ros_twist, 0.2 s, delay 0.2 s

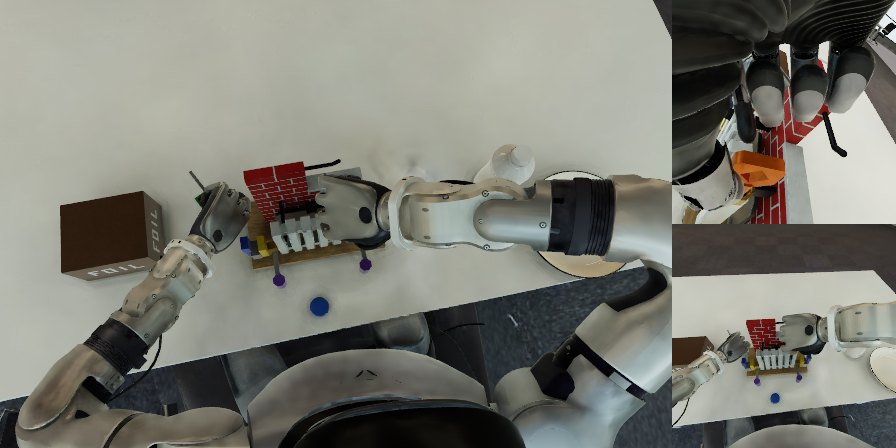R 245 -13 196, 35 -17 -92, -10 -98 15, 30, tips -7 -69 137, -7 -113 137, 3 -76 82, 19 -75 79, 34 -83 75. L 317 194 60, 60 42 -68, 57 -82 -1, 55, tips -14 64 135, -15 132 132, 1 81 78, 15 83 79, 31 83 74. Camera 83 26 718, 28 -2 -96, -8 -100 0

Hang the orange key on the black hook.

right_twist: {linear: {x: 0.009, y: 0.000, z: -0.026}, angular: {x: -0.04, y: 0.00, z: 0.00}}
right_gripper: {position: 0.028}
right_thumb: {thumb_x: 0.000, thumb_y: 0.000, thumb_z: 0.000}
right_index: {index_x: 0.000, index_y: 0.000, index_z: 0.000}
right_middle: {middle_x: 0.000, middle_y: 0.000, middle_z: 0.000}
right_ring: {ring_x: 0.000, ring_y: 0.000, ring_z: 0.000}
right_little: {little_x: 0.000, little_y: 0.000, little_z: 0.000}
left_twist: {linear: {x: 0.000, y: 0.000, z: 0.000}, angular: {x: 0.00, y: 0.00, z: 0.00}}
left_gripper: {position: 0.059}
left_thumb: {thumb_x: 0.000, thumb_y: 0.000, thumb_z: 0.000}
left_index: {index_x: 0.000, index_y: 0.000, index_z: 0.000}
left_middle: {middle_x: 0.000, middle_y: 0.000, middle_z: 0.000}
left_ring: {ring_x: 0.000, ring_y: 0.000, ring_z: 0.000}
left_little: {little_x: 0.000, little_y: 0.000, little_z: 0.000}
